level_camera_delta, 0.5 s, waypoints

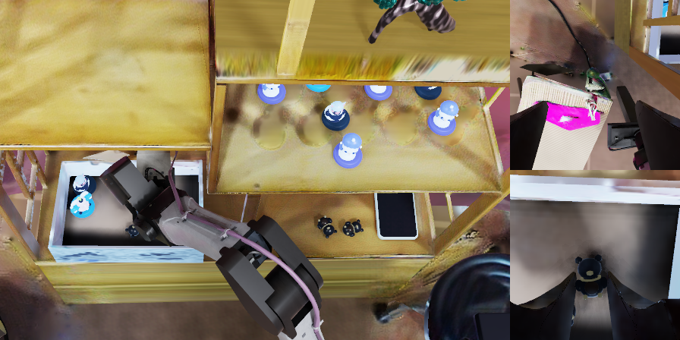R -87 1141 475, -5 77 63, 100 -1 9, 30. L -410 858 376, 2 89 45, 100 -3 1, 87. Camera 1166, 8 90 44, 100 -9 0

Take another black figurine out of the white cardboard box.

R505461485501499500482 L500500500500500500500
